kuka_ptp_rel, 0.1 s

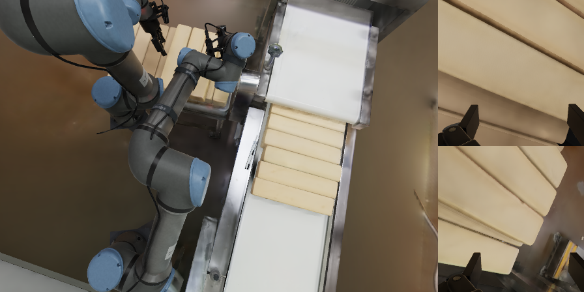R joints -27 -148 -46 -45 114 -125, 451 534 147, -15 60 -79, -19 76 62, 87. L joints 1 -84 -138 -63 75 86, 194 590 67, 26 -24 -93, 7 -96 27, 88. Camera 343 -76 969, 7 19 -98, 99 -9 6

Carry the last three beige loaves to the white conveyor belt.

R: PTP_REL {A1 0.08, A2 -1.20, A3 0.51, A4 0.79, A5 0.12, A6 -0.02}
R: GRIP(87.1)
L: PTP_REL {A1 0.91, A2 0.20, A3 1.01, A4 -3.29, A5 -1.54, A6 -4.50}
